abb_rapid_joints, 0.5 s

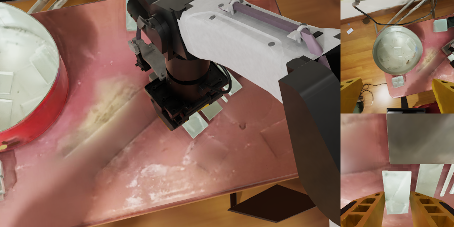R joints 33 116 82 -58 0 -3, 302 -29 27, -4 -2 -100, 60 -80 -1, 31. L joints 12 77 98 -84 6 11, 274 271 308, 47 0 -88, 0 -100 0, 94. Camera 0 0 701, 40 -1 -91, 0 -100 1
T_ROB_R: MoveAbsJ [33.4,116.1,81.9,-58.4,0.2,-3.3], vmax, fine, tool0;
T_ROB_R: g_MoveTo 31.3;
T_ROB_L: MoveAbsJ [12.4,76.9,98.2,-84.1,6.4,11.4], vmax, fine, tool0;
T_ROB_L: g_MoveTo 94.0;

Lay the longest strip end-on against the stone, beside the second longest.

T_ROB_R: MoveAbsJ [33.4,117.3,81.1,-55.1,0.5,-2.4], vmax, fine, tool0;
T_ROB_R: g_MoveTo 25.4;
